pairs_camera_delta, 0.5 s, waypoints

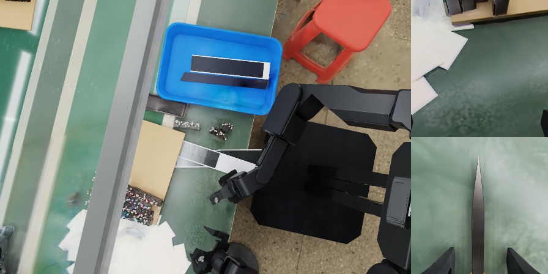R 73 190 1111, -34 23 91, -48 -88 5, 40. L -19 353 1006, -62 -28 73, 46 -89 4, 99. Camera 1133, 0 -6 -100

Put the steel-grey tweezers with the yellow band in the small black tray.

R: position x=+3 y=+1 z=+0 rotation rx=-0.5 ry=+0.1 rz=+0.0 grip=-40 | L: position x=+0 y=+0 z=+0 rotation rx=+0.0 ry=+0.1 rz=+0.0 grip=-1
